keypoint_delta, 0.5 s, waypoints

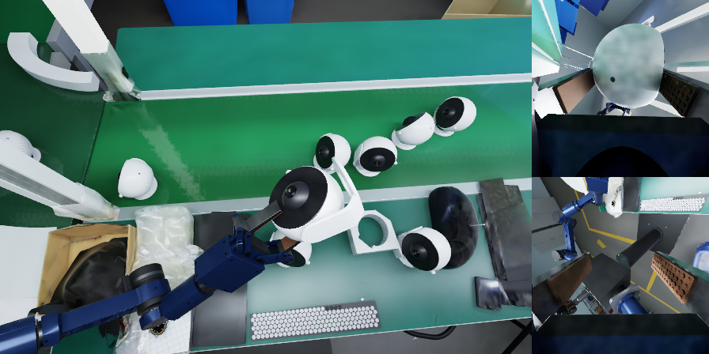R 263 242 -38, -62 68 -38, 74 67 -2, 75. L 49 399 106, 74 -50 45, -63 -75 21, 73. Camera 780, 1 92 40, 100 -1 0

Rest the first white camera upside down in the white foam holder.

R422596614474416519428447479 L498501503525531492474470509
